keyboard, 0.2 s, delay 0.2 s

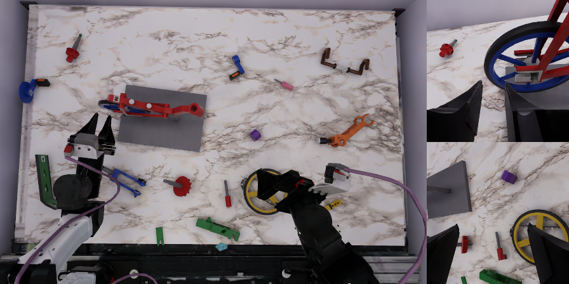R 156 671 -25, -13 59 79, 84 50 -23, 89. L -277 732 121, 12 1 99, 99 8 -12, 24. Camera 853, 1 100 8, 100 -1 0

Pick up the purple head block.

L> s1 x1
